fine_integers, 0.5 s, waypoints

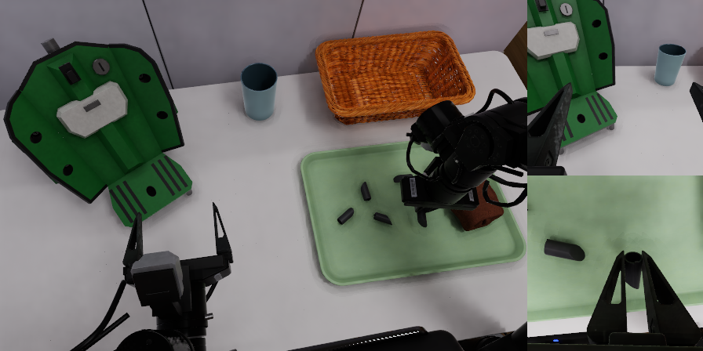R 255 -273 48, -1 -1 -100, -24 -97 1, 13. L 244 130 219, 100 -2 1, -2 -100 0, 92. Camera 69 47 674, 43 -7 -90, -16 -99 0
25521,-27333,4814,31127,-3758,-78,1265,24411,13015,21895,22032,-150,22197,9240

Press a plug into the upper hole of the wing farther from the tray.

25811,-24627,7508,32260,-5037,940,0,24569,11550,21235,22051,-1603,20932,2921
